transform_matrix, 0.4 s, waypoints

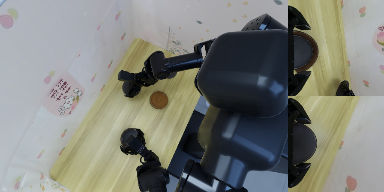R 453 -41 52, 54 26 -80, 43 -90 0, 103. L 302 203 61, 78 -17 -61, -21 -98 0, 107. Camera 185 221 1087, 14 -25 -96, -88 -48 0
right matrix: 0.723 0.435 0.537 0.453 0.351 -0.900 0.257 -0.041 0.595 0.003 -0.803 0.052; gripper: 0.103
left matrix: 0.592 -0.213 0.777 0.302 -0.126 -0.977 -0.172 0.203 0.796 0.003 -0.605 0.061; gripper: 0.107

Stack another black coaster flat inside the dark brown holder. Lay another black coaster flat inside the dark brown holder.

right matrix: 0.514 0.648 0.563 0.372 0.431 -0.762 0.484 0.103 0.742 -0.006 -0.671 0.078; gripper: 0.093
left matrix: 0.617 0.167 0.769 0.292 0.107 -0.986 0.128 0.318 0.780 0.004 -0.626 0.120
